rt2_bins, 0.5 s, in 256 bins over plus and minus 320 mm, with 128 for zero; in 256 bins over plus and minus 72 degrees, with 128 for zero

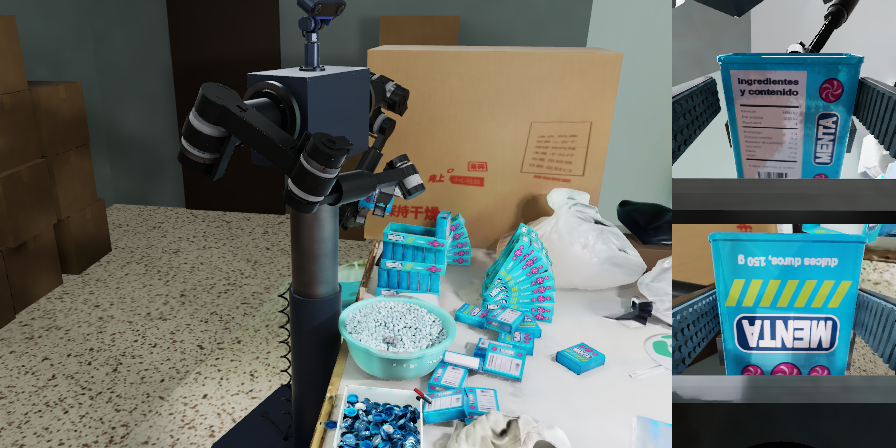R 130 252 356, -48 69 -54, 7 -58 -81, 79. L 96 239 365, 57 -59 57, 11 -63 -77, 84. Base. Camera 888 -1253 884, -49 80 -34, 85 52 0

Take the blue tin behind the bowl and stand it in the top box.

0 128 128 128 128 128 128 138 129 127 129 131 130 127 0 128 128 128
